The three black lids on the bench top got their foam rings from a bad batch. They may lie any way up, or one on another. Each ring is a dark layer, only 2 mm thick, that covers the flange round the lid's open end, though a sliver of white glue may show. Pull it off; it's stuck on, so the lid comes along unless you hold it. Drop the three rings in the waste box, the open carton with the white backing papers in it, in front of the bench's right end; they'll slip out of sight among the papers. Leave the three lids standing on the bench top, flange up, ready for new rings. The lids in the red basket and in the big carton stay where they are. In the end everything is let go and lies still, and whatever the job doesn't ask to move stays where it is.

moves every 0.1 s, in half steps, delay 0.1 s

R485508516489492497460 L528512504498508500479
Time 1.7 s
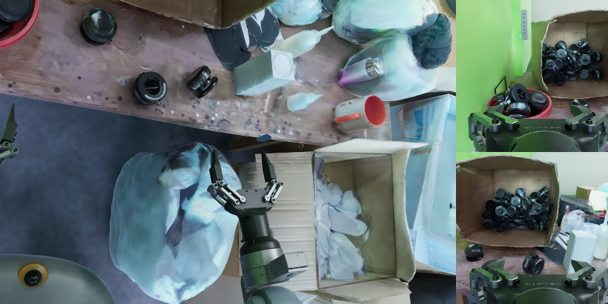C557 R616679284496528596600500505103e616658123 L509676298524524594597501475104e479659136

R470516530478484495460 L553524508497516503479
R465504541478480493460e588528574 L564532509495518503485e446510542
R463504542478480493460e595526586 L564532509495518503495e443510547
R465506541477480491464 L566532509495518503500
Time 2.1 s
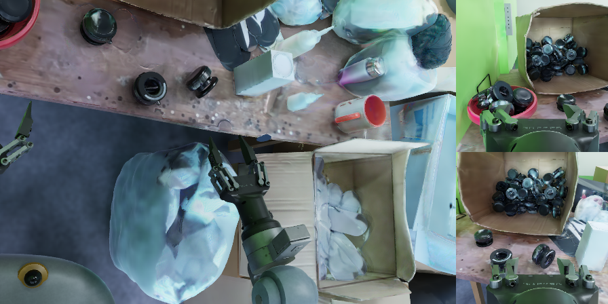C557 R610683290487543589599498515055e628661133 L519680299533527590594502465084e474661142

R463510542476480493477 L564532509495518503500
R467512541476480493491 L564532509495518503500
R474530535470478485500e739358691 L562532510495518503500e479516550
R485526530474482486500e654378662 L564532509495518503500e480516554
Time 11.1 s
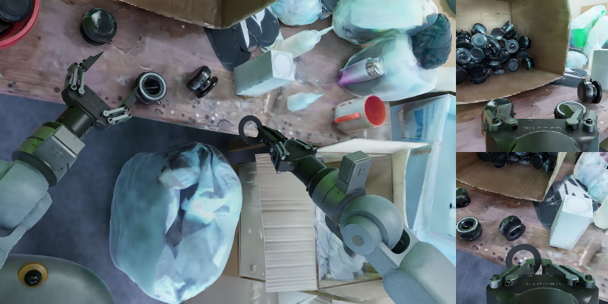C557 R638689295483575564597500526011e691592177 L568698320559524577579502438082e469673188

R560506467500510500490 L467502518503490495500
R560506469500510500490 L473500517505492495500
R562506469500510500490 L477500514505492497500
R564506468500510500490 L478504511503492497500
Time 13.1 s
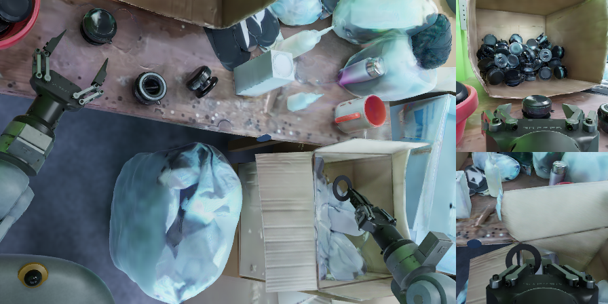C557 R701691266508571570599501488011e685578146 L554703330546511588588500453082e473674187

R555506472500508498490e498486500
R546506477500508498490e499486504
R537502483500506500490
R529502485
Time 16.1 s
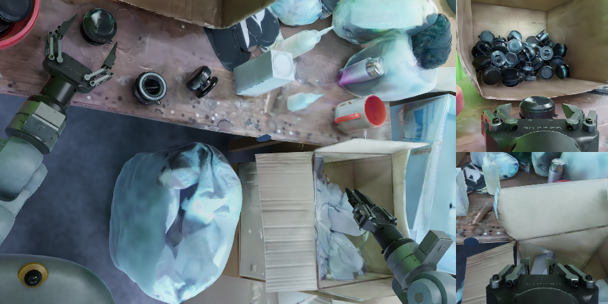C557 R699692268507572569600500491025e686578148 L560706340546511588589500454082e478675198

R428496536500488500500 L512512516e499494531
R429496538500486502500 L510510514
R428498536500486502500 L504508509500500500460
R433496537500488500500 L503504503500500500460
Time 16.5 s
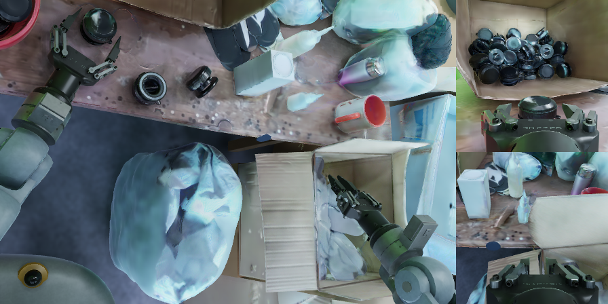C557 R686692275501573569600500499025e688581152 L562708343546511588589500454077e479674203

R430496535500488500500 L504478499495508503460
R431494537500486500500 L503452497487514507460e448482517
R432496535500488500500 L501440504486518510460e441476529
R433496537500488502500 L508438506488522509460
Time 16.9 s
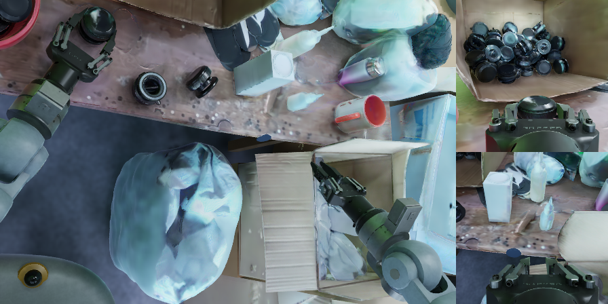C557 R673692282496573568600499507025e689584158 L561705343551519584585500448061e473672206

R430496533499486502500 L505462505518524541490
R432494535500488500500 L499480504550524572490
R433494537502488500500 L507500496557526581490
R430496533500486500500 L509498496557528581490
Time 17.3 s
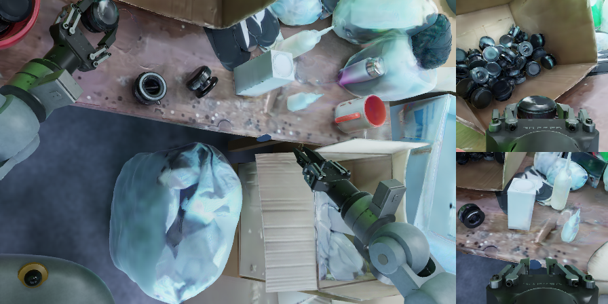C557 R660691289490574567599500515025e691588165 L562699344556525579568541439061e463665214

R434496534500488500500 L502496501557526581490
R433494537500488500500 L500498500558524581490
R432496535500488500500 L504498499558526581490e476464539
R434494534500488500500 L504500499557526583490
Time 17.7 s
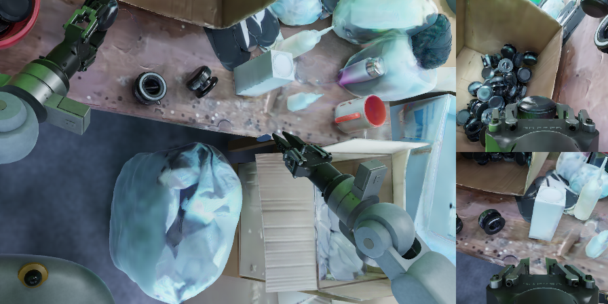C557 R647691295485574565597499524025e691593173 L563698344556524579515591461061e456657224

R436496534500488500500e497534538 L500498502557524583490
R439494535500488500500e495538538 L500496500557524581490
R440500533498488500500 L504496499558524581490
R440500533500488500500 L502496501558526581490
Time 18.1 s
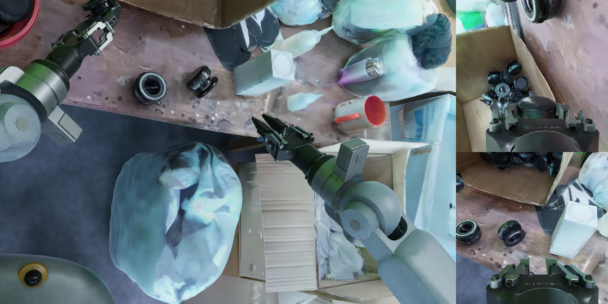C557 R634691302479575563595499532025e691599182 L563699343555525579452588506061e452648233

R439498535500488500500 L502498501557526581490
R439496535500490500500 L497496505558524581490e498466533
R441494537500490500500 L500496502558524581490e501470529
R441496535500488500500 L500502500557524581490
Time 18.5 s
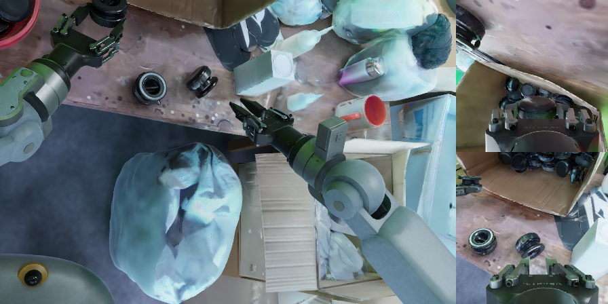C557 R621691309474575560592500540025e689605192 L564699343556524580418533547061e451640241

R441496537500488500500 L500520500532506546490
R441496535500488500500 L499540502506486509490
R441496537500490500500 L507556494500482500490
R441498537500490500500 L501554496500482500490
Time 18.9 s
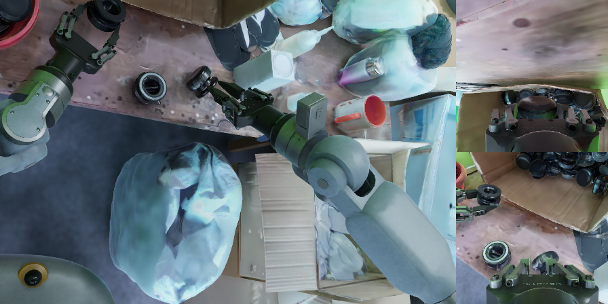C557 R608691315469576557588500548025e685609203 L563705344549524584414500551061e455639245

R439496535500488500500e476494561 L500536498500490500490
R442496534500488500500e474486564 L500522500
R443498536500488498500 L499506504500500500523
R442500534500490498500 L502502500500500498523e500512490
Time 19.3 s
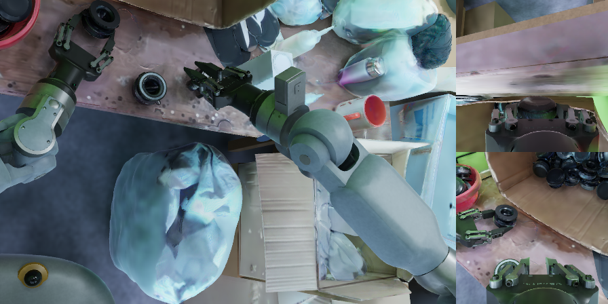C557 R595690322464576554583500555025e680609215 L563712344544524587411499545062e460644244

R442500534500490500500 L501508498500500498509e503516487
R442500532498488500500e465484560 L499518494
R470502522500494498500e479472542 L499514496500500500494
R476498520501496498500 L501502498
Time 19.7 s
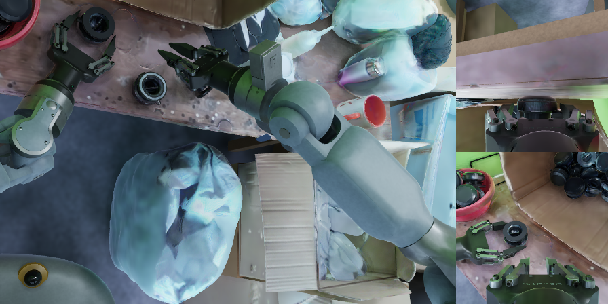C557 R583690328460576551579501561025e673609226 L563714343544525586411500545074e460646243

R470502520500494498500 L504500499
R460500520498492500500 L504500499
R483500514e484472527 L504498499
R491502513500498498500e487466524 L503498497
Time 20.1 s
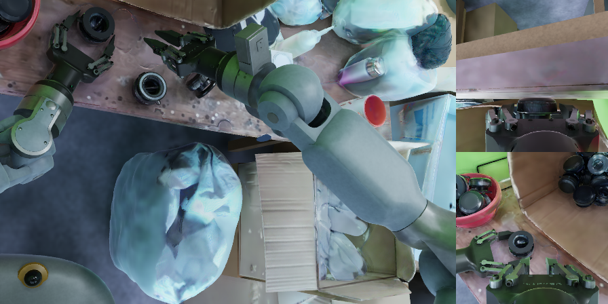C557 R576690332457576549576501565025e669607233 L563714343544524586411500545073e460646243

R488500511501496498500
R480498511
R487502507500498500500 Le500508492
R487502507500496500500e484472520 Le500510492
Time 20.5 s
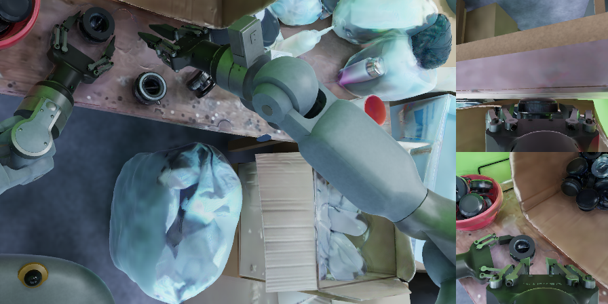C557 R573690334457576548575501566025e666603237 L563714343544524587411500545073e460646242

R489500507e485466522
R492498510
R492500508500498498500
R495502503
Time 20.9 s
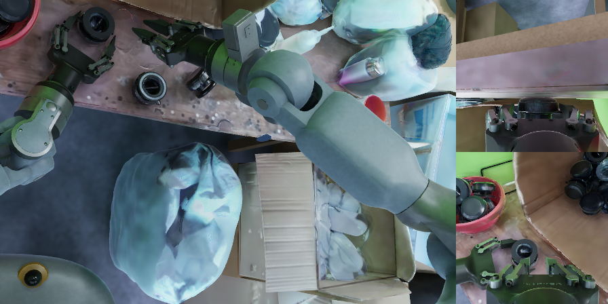C557 R571690336456576547574501567025e663600240 L563714343544524587411500545073e460647242

Re495488505
Re499488502
hold
hold
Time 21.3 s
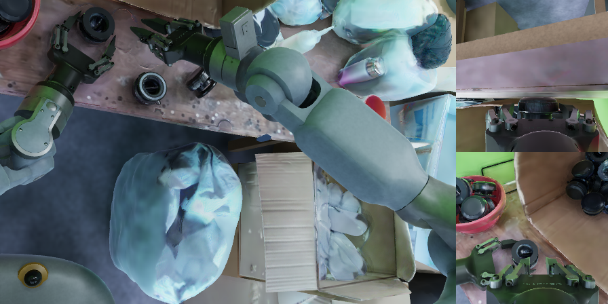C557 R570690336456577547574500568025e662599241 L563714343544524586411500545073e460647241

hold
R488514511
R477530522
R471540524 L500502500500500500460
R477544522 L500502500500500500460
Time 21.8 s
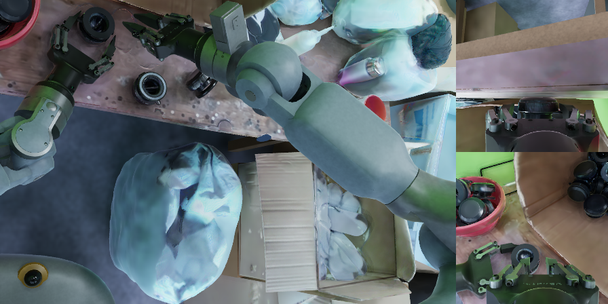C557 R567693339456577547574500568025e658600244 L563714343544524586411500545068e460647241

R481546523 L498502500500500500460
R482548521e461514524 L499502502500500500460
R491542514e469510518 L499502502500498500460
R498534509 L496502501500498500460
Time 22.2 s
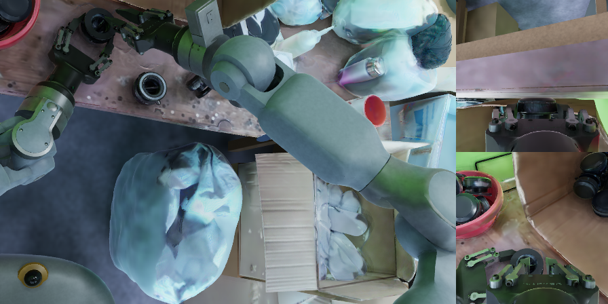C557 R562702343456577547573501568025e651605248 L563714343544524586411500546060e460647241

R501524506 L498500500
R502520500
R501512498500498500474
R503510495498500500474
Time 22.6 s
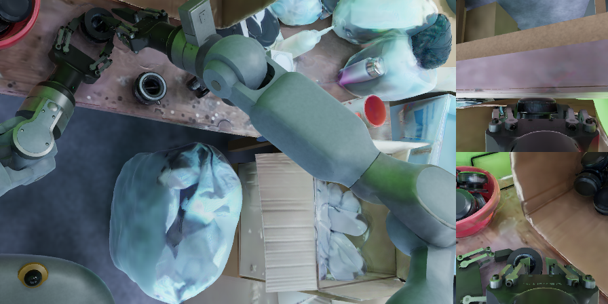C557 R561705345456576548574500568020e649606250 L563714343544524587411500545060e460647241

R505510495498500499485
R502510493498500499488
R502510493498500499488
R501508494500500498488
R501500494
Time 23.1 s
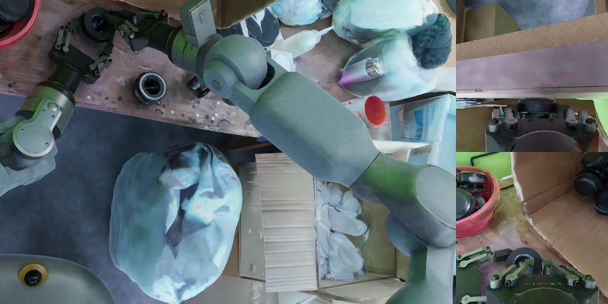C557 R561705345456576548574500568013e649606249 L563714343544524587411500545060e460647241

R502490493
R503476495
R498464499498498500489
R510452491500498502490 Le500508492
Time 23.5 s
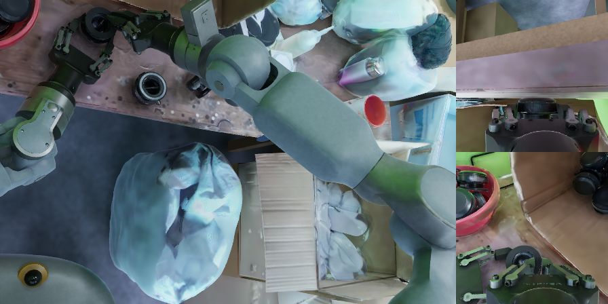C557 R562704344457577547574500568011e650605249 L563714343544524587411500545060e460647241

R521446487500500502490 Le500508492
R521460487
R514468488
R515476486e518468489
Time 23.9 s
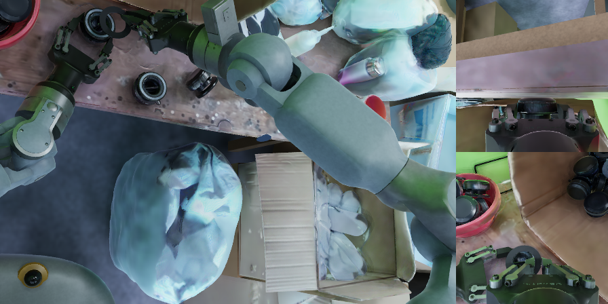C557 R567696342457577546574501568011e655600246 L563714343544524587411500545060e460648240

R520478487e518468489
R514482488
R512486491
R508488492
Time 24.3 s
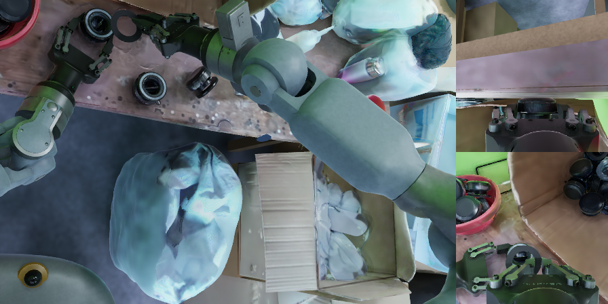C557 R570692339457577547574501568011e659595244 L563714343544524587411500545060e460648240

R509488494
R508490492
R510490491e505476497
R507490494e502474500
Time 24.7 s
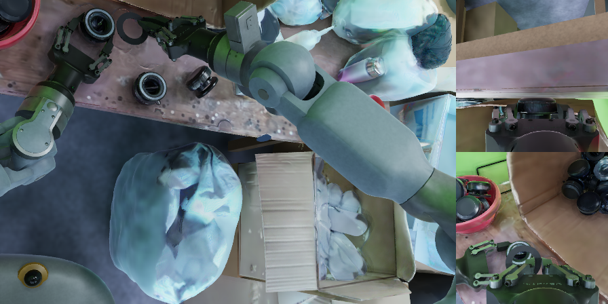C557 R573691338456577547574501568011e661594243 L563714343544524587411500545060e460648240

R501492498
R498496499
R498498499
R498496499
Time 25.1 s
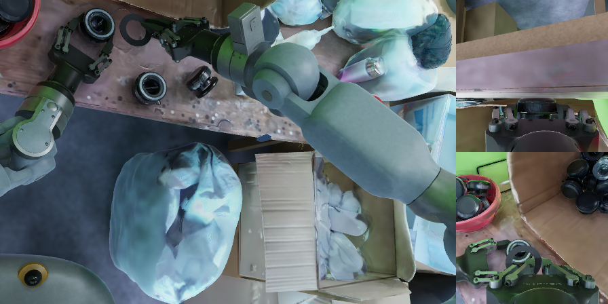C557 R574690338457577546574501568011e661591243 L563714343544524587411500545060e460648240

R498496499
hold
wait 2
R523500486502506500490 L500498500500500500523
R549500474502510500490 L500498500500500500523
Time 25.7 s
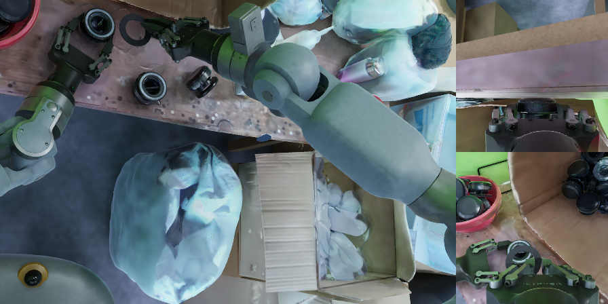C557 R574689337457577547574500567011e662591242 L563714343544524587411500545061e460648240

R561504463500510500490 L491476481500502500520
R557502464500510502490 L483456465498502500507
R555502462500510502490 L488438466487504499500
R557502462500510500490 L502426473479506497500
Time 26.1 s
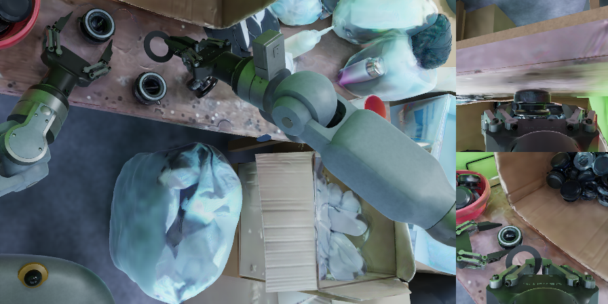C557 R587690331460576551579500561011e670590233 L559710339544528586411500545082e454644239

R555500464500510500490 L514414482479508497500
R556500466502510500490 L527420477477510497500
R557500464502510500490 L532444480473498492500
R557502462500510500490 L530462487474484488500
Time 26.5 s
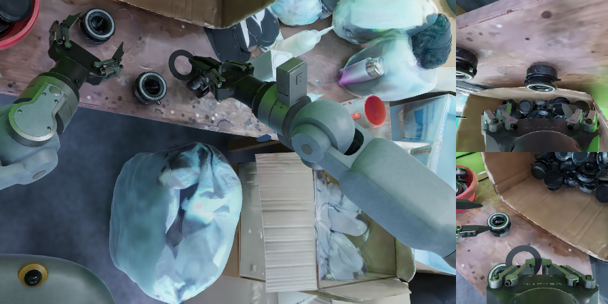C557 R599690324465576555584500554011e678590223 L561697335546542578412510547082e447636240

R556500466500512500490 L537480483472482486500e531524509
R556500466502512500490e531510439 L539484484470482487500
R555502464502510501490e528512436 L540488486471480489500
R557504464500510502490 L544490485472480488500
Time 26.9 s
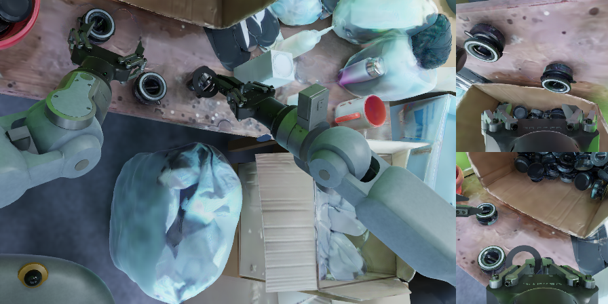C557 R612690317470575558588499547011e684590211 L567694332539556573408526529082e453639243

R558500466500510500490 L546490485472480488500
R558502466500510500490 L542492488472480488500
R558502466502512500490 L541492492472480488500
R558500466502512500490 L539492493471478489500
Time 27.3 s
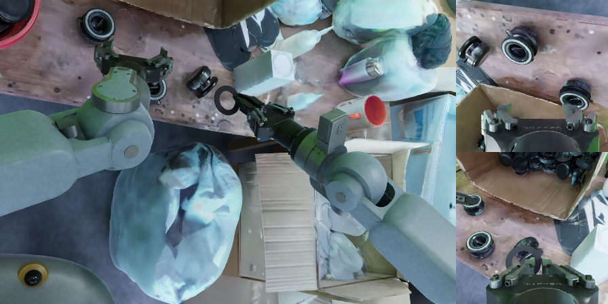C557 R624691310474575561592499540011e688590199 L576693328534568565408538509082e464644247

R555502464500510500490 L539492493471478489500
R558502466500510500490 L539492493472478488500
R560500467500510500490e507506437 L537494493472478488500
R560500467502512501490e505506437 L539494491471478489500
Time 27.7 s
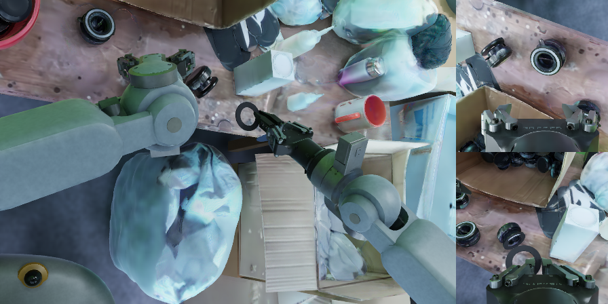C557 R636691303479575563595499532011e691590187 L584692325531578554412545485082e476646251

R559502465502512501490 L535496494471478489500
R557504464500510500490 L534498494471478489500
R558504466500510500490 L530500495471478489500e537476526
R559504465500512500490 L530498495471478489500e530468532
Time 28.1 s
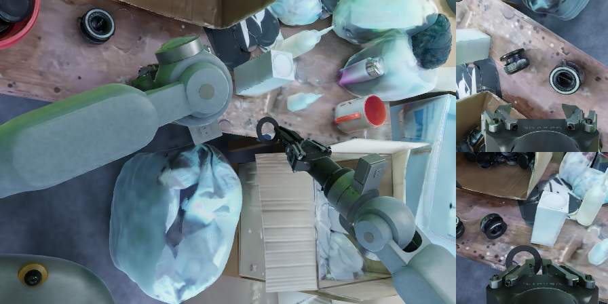C557 R649691296484574566597500524011e691590174 L592692322531586540420547462082e488647253

R559504463500512500490 L525498500471478491500
R558502466500510500490 L530502495471478491500
R559504465500510500490 L522504499480484493500e520472522
R564504466502512500490 L518504500486490495500e504464526
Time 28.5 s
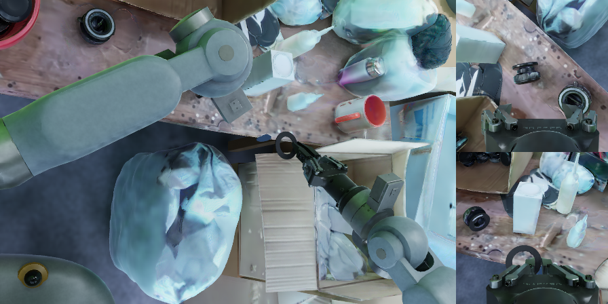C557 R661691289489573567599500516011e691589164 L599692320533591526431542441082e495643257

R567504463500512498490 L510504506492492500500
R565504464500512498490 L515506501491492498500
R564504466500512500490 L519506495489492497500
R566504466500512500490 L518506498489492497500e505468519
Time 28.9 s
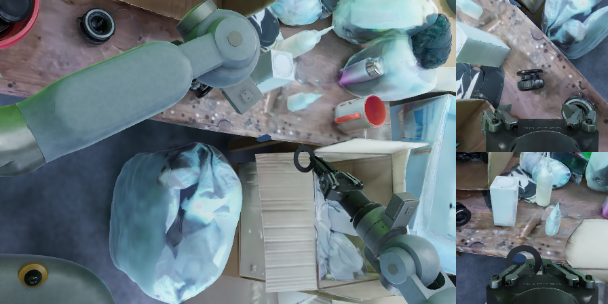C557 R673691283495573569600500508011e689588155 L602693320534592521435539435082e497639261

R568504465500512500490e492482473 L515508501491492496500e499462523
R568504465502512500490e492480477 L504506509494492499500
R568504465500512498490 L505510505489492498500
R567504463500512498490 L513508501489492497500
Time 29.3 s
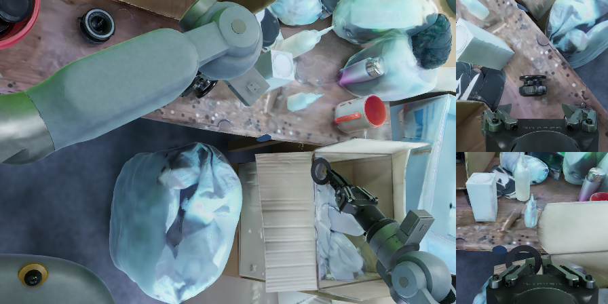C557 R686691276500572569600500500011e687585150 L605695320536592516440536429082e498634263

R566500468502512500490 L511506502489492497500e505478511
R567502463500514500490 L511508502489492497500e503474514
R569506461500514500490 L500504508496494501500
R567504463500512500490 L497502505
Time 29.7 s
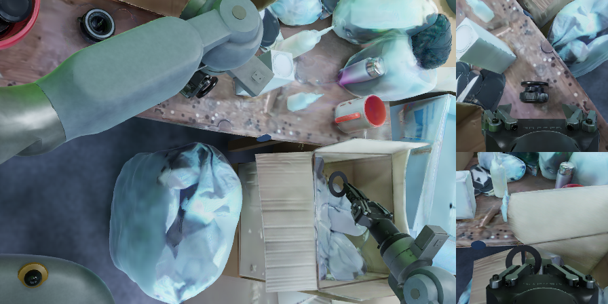C557 R698691269506571570600500491011e685584145 L608696320538592511445532423082e500632265

R563506464500510498490
R555502472500510498490e497486497 Le492482510
R543504475500508500490e498486500 Le490478511
R537500481500506500490 L495500505
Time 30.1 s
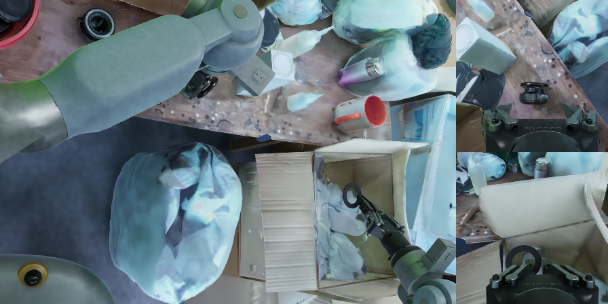C557 R709692263511571569599501484011e684582142 L608696320537592511445531423082e500630266

R533502482
R526500488500504498490
R522500490
R518502489500504500490 Le490480509
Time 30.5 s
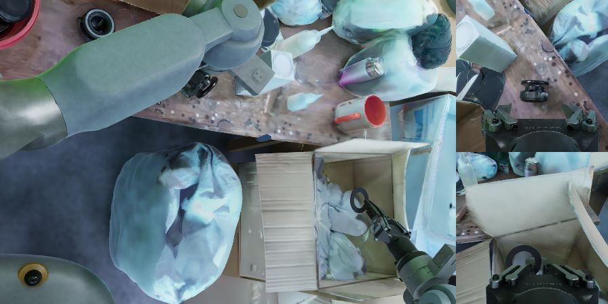C557 R714692260513571569598500482011e684581142 L608696320537592511445531423082e500629266

R518502489 Le490478511
R518502489500504500490 L497498503
R517502492
R509500494498502499516
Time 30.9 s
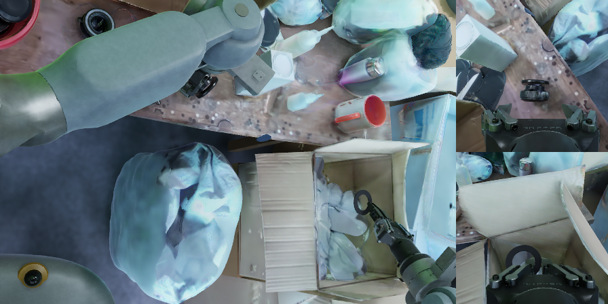C557 R717692259514571569598501479011e684581141 L608696320537592512445532423082e499627267

R505498497498500499516
R502496501500500500512
hold
hold
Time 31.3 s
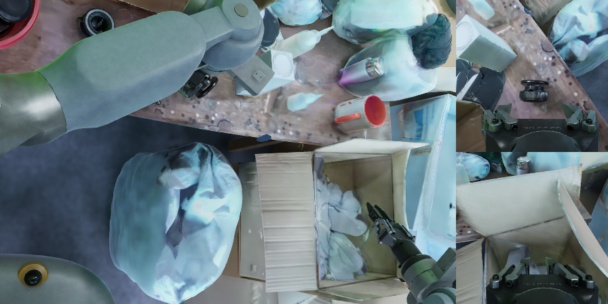C557 R717692258515571569598501479025e683581141 L608696320537592511445531423082e499627267

hold
hold
hold
hold
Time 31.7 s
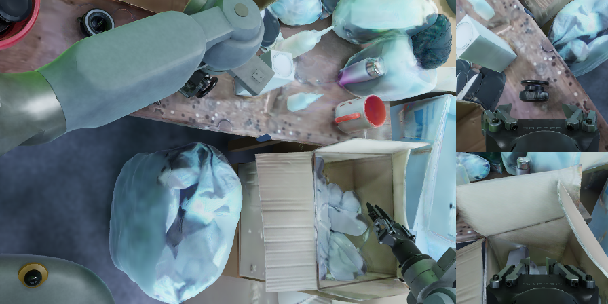C557 R717692258515571569598501479025e683581141 L608696320537592511445531423082e499627267

L507514502503502497500
L514528505507502494500
L515538501
L515538501
L519538504
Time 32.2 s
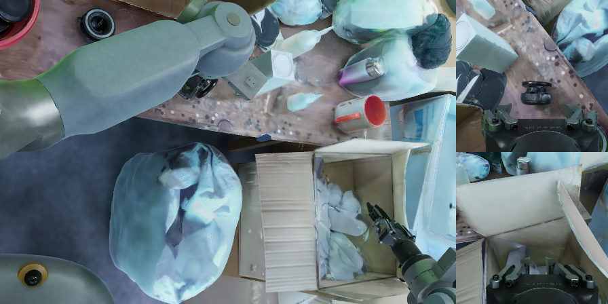C557 R718692258515571569598501479025e683581141 L610701321540591514446535424082e500629266

L517546504
R474500510500496500500 L513540503
R445500519500490500500 L509532504
R423500529500486500500 L509524504
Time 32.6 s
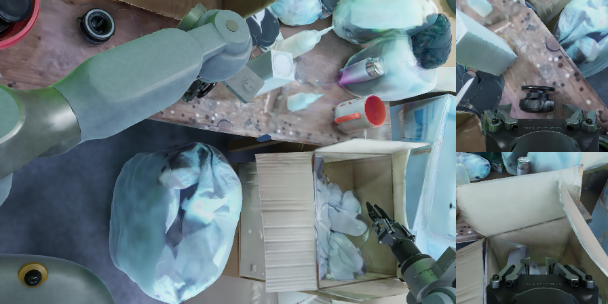C557 R715692259514571569598500480025e684581141 L614708322540591514446535424082e505631265

R423500529498486500500 L508522500e511494502
R423498529498488500500 L504514499500500500460e503492505
R427498528500488500500 L499504502500500500460
R428498526500488500500 L500470502500500500460
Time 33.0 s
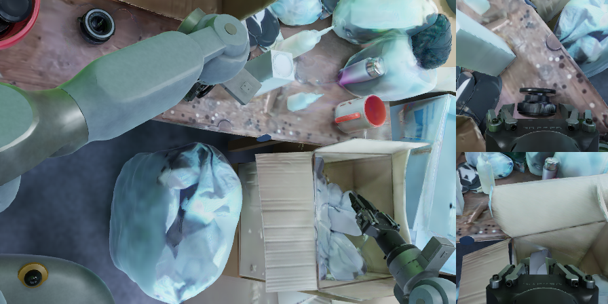C557 R701692265508572569599500488025e684581143 L615711322540591514446535424066e507631265

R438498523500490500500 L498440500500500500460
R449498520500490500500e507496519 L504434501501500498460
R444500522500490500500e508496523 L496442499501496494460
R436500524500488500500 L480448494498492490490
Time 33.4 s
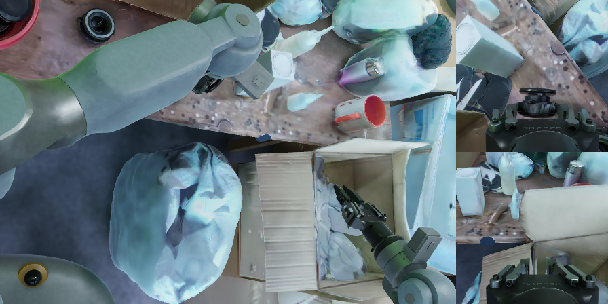C557 R690692269504572569600499495025e686581146 L615701323540590514447536423061e503628266

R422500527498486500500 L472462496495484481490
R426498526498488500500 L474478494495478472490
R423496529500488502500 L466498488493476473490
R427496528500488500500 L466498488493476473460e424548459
